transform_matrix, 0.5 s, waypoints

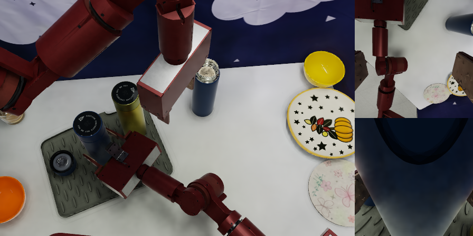R 385 191 110, 48 84 -26, 87 -49 0, 74. L 390 0 376, 0 0 -100, 89 -45 0, 74. Camera 80 -32 962, 42 4 -91, 9 -100 0
right matrix: 0.127 0.870 0.477 0.385 0.230 -0.493 0.839 0.191 0.965 0.004 -0.263 0.110; gripper: 0.074
left matrix: 0.451 0.893 -0.001 0.390 0.893 -0.451 0.001 0.000 0.001 -0.002 -1.000 0.376; gripper: 0.074

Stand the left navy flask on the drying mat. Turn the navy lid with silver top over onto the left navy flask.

right matrix: 0.126 0.869 0.479 0.360 0.233 -0.495 0.837 0.146 0.964 0.006 -0.265 0.156
left matrix: 0.451 0.893 -0.003 0.390 0.893 -0.451 0.002 0.001 0.000 -0.003 -1.000 0.376
